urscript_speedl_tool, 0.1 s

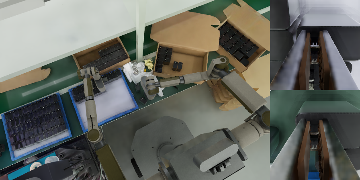R 81 1307 371, -1 100 -1, 43 0 -90, 6. L -252 1303 433, -2 100 4, 40 4 -91, 6. Camera 1389, 0 96 29, 100 0 0

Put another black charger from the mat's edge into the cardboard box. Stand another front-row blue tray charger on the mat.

speedl(in_tool([0.033, -0.011, -0.223, -0.02, -0.01, 0.01]), a=5) # right
rq_move(255) # right
speedl(in_tool([0.042, 0.005, -0.181, 0.00, 0.00, 0.00]), a=5) # left
rq_move(255) # left
